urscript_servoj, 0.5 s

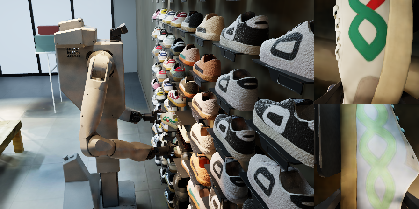R joints 13 -35 35 94 58 -10 -20, 460 -147 29, 93 34 -15, 17 -3 99, 64. L joints -28 20 -22 -112 -71 12 -18, 426 96 171, 97 -23 8, 3 -19 -98, 52. Camera 70 -1746 949, 15 93 -34, 99 -16 0
servoj([0.2277, -0.6056, 0.6103, 1.6419, 1.0121, -0.1813, -0.3483]) # right
rq_move(74) # right
servoj([-0.4890, 0.3481, -0.3782, -1.9593, -1.2328, 0.2129, -0.3214]) # left
rq_move(106) # left

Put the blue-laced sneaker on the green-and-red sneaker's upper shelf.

servoj([0.2359, -0.6097, 0.5999, 1.6600, 0.9938, -0.1676, -0.3482]) # right
rq_move(189) # right
servoj([-0.4944, 0.3474, -0.3698, -1.9851, -1.2206, 0.2137, -0.3209]) # left
rq_move(222) # left
